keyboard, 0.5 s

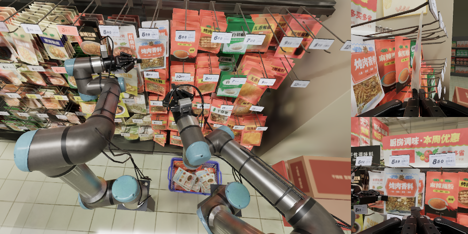R 3 527 472, -27 5 96, 96 0 27, 0. L -168 577 690, 94 12 32, 32 3 -95, 4. Camera 1941, 2 85 53, 100 -2 0

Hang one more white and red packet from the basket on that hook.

L> f2 w4 x3
